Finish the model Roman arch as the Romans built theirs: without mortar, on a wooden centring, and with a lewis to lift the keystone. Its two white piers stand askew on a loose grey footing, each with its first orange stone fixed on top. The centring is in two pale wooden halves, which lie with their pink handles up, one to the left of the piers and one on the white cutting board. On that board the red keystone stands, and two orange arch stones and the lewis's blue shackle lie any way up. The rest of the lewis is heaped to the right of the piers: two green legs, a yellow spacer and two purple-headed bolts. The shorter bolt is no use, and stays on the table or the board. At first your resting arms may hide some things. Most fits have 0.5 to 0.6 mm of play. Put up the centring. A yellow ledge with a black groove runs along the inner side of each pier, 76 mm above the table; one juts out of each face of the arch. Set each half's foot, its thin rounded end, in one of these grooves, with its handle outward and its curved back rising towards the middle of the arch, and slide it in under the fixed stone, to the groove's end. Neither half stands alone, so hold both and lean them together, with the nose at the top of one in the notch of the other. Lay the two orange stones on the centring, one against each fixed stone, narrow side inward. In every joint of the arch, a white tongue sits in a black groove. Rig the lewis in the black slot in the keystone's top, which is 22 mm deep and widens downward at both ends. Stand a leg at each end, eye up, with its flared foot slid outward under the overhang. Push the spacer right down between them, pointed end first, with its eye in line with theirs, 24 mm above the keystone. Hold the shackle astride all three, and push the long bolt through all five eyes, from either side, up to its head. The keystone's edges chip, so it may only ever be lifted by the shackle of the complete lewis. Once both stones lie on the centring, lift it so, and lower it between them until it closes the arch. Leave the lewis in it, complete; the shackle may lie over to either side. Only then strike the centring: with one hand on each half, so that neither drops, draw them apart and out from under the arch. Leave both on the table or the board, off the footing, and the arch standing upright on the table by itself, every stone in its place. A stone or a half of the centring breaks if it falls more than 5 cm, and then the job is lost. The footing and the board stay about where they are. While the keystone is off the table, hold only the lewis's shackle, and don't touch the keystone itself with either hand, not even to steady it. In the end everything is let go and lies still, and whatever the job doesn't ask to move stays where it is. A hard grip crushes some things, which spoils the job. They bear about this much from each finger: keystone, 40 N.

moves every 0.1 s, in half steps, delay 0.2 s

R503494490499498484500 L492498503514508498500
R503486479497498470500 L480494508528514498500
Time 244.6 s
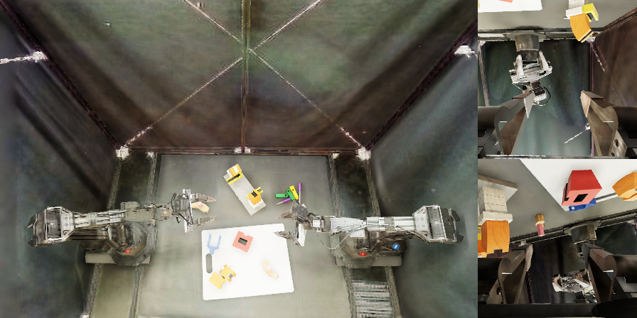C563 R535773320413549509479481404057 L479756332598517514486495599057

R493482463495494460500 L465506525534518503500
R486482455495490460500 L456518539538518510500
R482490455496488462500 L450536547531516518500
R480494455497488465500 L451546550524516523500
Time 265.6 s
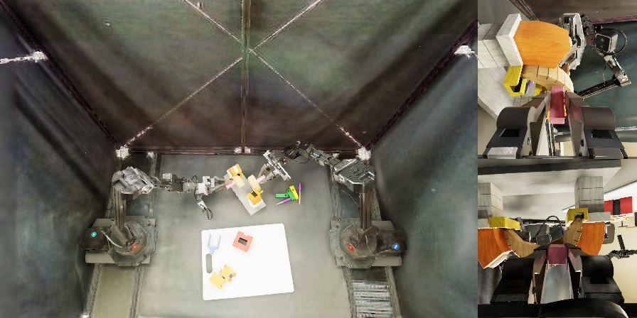C563 R522785370424535445557494418016 L494783368600501507502400491016

L514504513
L508504506
L502504505
L501504503
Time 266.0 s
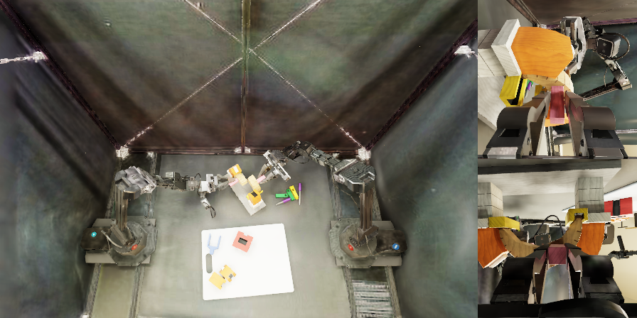C563 R522785370424535445557495418016 L497783371600501507502400492016

L502504501
L500502504496500498490
L498502504493500496490
R499500497502500501490 L498502504492500494490
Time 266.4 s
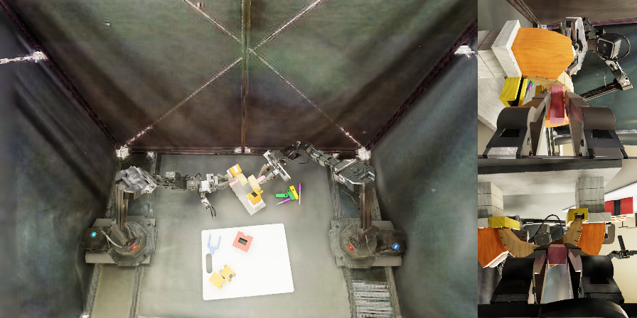C563 R522785370424535445557495418016 L497783371600501507502400493016

R496502494504500502490 L498500504492500494490
R494500495505500504490 L496500503492500494490
R492502494 L496500503492500494490
R490500493
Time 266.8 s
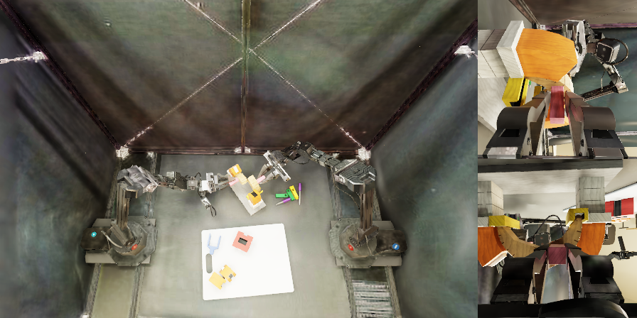C563 R522785370423535446557497418016 L497783371600499507499400497016

R490500493502500501490
R489500490
R486500488
R487502489
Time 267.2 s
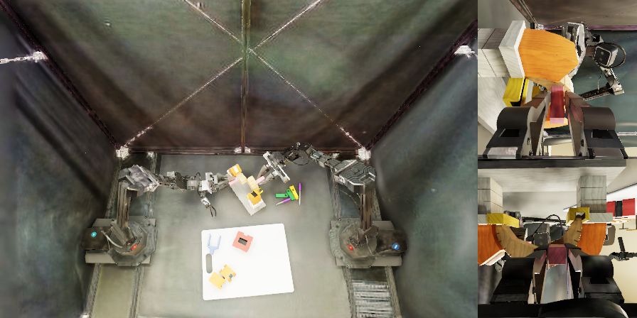C563 R521785369423535446557499418016 L497783372600497507497400499016

R492504494
R496504498
hold
hold
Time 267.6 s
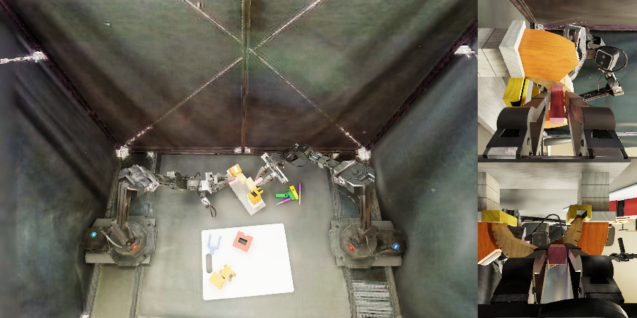C563 R519785368423535446557500418016 L497783372600496507496400500016

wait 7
R495502497
R490500493
R490500493
R487502489
R487500489
R487500491
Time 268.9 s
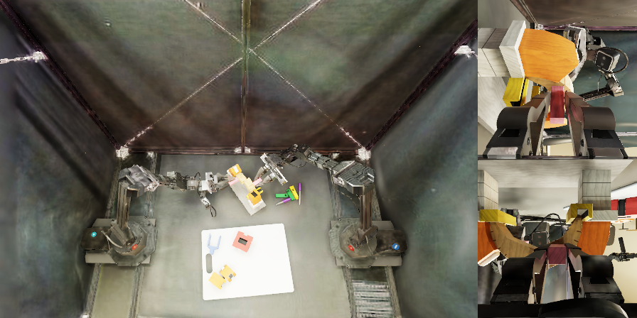C563 R518785367423534446557499418016 L497783372600496507496400500016

R490502493
R495502497
R497502496 L503502499501500503490
L504500502504502502490
